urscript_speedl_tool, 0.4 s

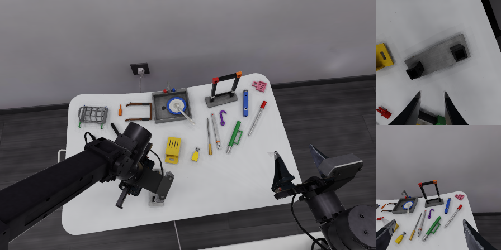R 235 514 138, -26 18 95, 95 19 23, 88. L -125 677 110, 12 99 -1, -41 4 -91, 28. Camera 743, 0 93 37, 100 0 0

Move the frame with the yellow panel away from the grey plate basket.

speedl(in_tool([0.000, 0.000, 0.000, 0.00, 0.00, 0.00]), a=5) # right
rq_move(0) # right
speedl(in_tool([-0.042, -0.004, -0.002, 0.04, 0.16, -1.47]), a=5) # left
rq_move(175) # left
